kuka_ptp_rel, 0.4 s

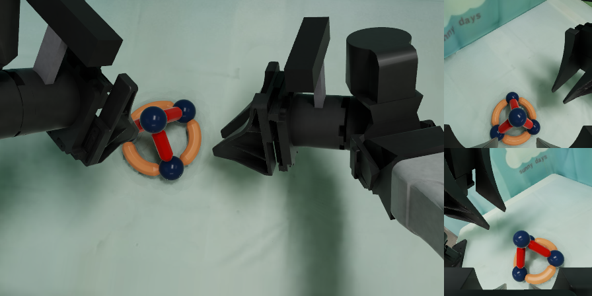R joints 17 86 38 5 -62 -11, 248 -6 101, 9 94 -32, 87 -23 -44, 29. L joints -11 65 51 -39 26 20, 251 120 147, 45 -54 -71, -68 -73 12, 50. Camera 85 -15 649, 28 3 -96, 9 -100 0

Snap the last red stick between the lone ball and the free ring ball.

R: PTP_REL {A1 0.09, A2 0.01, A3 0.00, A4 0.25, A5 0.02, A6 0.06}
L: PTP_REL {A1 0.93, A2 -0.28, A3 2.01, A4 -1.86, A5 0.30, A6 0.48}
L: GRIP(49.9)
